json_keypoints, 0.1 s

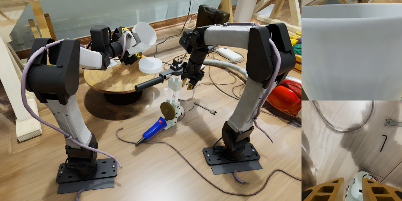R 282 -151 123, 11 13 -99, -62 -76 -17, 18. L 429 64 262, 68 -73 -10, -57 -43 -71, 92. Camera -339 86 615, 74 -10 -67, -13 -99 0
{"right": {"points": [269.7, -167.3, 241.0, 294.3, -136.7, 126.0, 270.6, -165.7, 119.5]}, "left": {"points": [347.5, 151.2, 274.7, 396.9, 39.7, 222.7, 460.5, 87.6, 302.1]}}

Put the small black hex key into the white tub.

{"right": {"points": [265.0, -177.3, 221.5, 283.1, -159.6, 102.7, 254.9, -185.3, 100.7]}, "left": {"points": [347.4, 151.3, 274.8, 398.1, 40.8, 224.4, 459.0, 86.6, 300.6]}}
